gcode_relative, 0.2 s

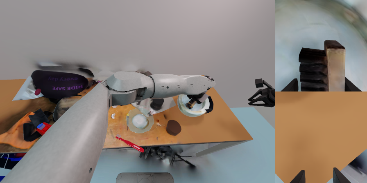R 470 -576 211, 23 30 -93, 79 -62 -1, 28. L 561 -337 105, 19 -23 -95, -78 -62 0, 44. Base. Head 0 48. Camera 157 58 656, 66 0 -75, 0 -100 0

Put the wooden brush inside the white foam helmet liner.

T1 G91 G1 X0.0 Y0.0 Z0.0 A0.0 B0.0 C0.0 S28.5
T2 G91 G1 X2.2 Y-1.4 Z-4.8 A0.0 B-0.4 C0.0 S33.0
